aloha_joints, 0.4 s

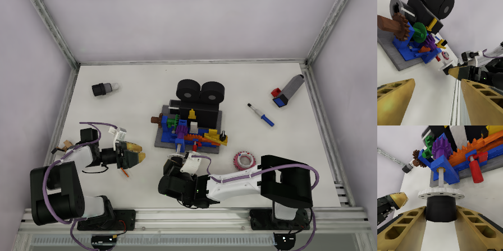R joints 81 100 51 -3 47 88, 179 59 84, 78 30 -55, -10 -80 -59, 42. L joints 12 78 28 -31 77 35, 216 185 116, 23 -94 -23, -64 -33 70, 80. Camera -159 -4 966, 49 2 -87, 0 -100 -2
[0.204, 1.358, 0.493, -0.541, 1.343, 0.616, 0.86, 1.409, 1.745, 0.886, -0.054, 0.816, 1.528, 0.45]

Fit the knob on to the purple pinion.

[0.204, 1.358, 0.493, -0.541, 1.343, 0.616, 0.86, 1.376, 1.741, 0.873, -0.012, 0.780, 1.508, 0.00]
